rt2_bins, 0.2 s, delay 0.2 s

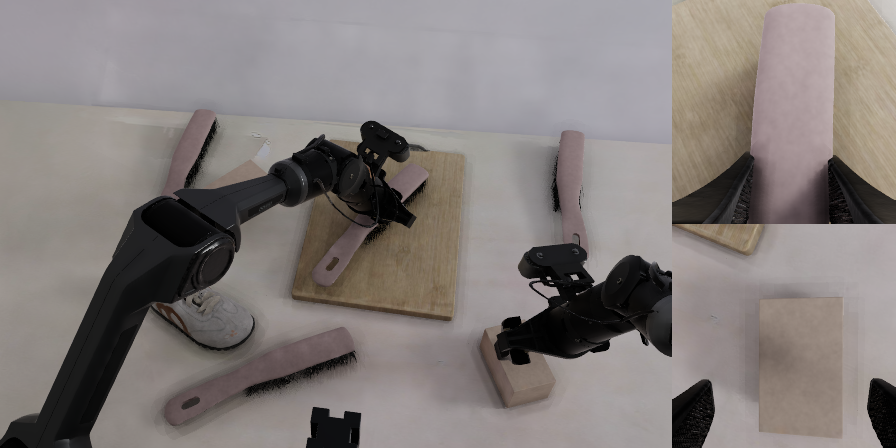R 260 -228 98, 25 29 -93, 37 -91 -18, 83. L 512 -16 50, 47 -31 -83, -56 -83 0, 36. Camera -222 -38 885, 63 8 -77, 13 -99 0

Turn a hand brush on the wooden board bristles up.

0 128 128 128 128 128 128 42 128 128 128 128 128 128 106
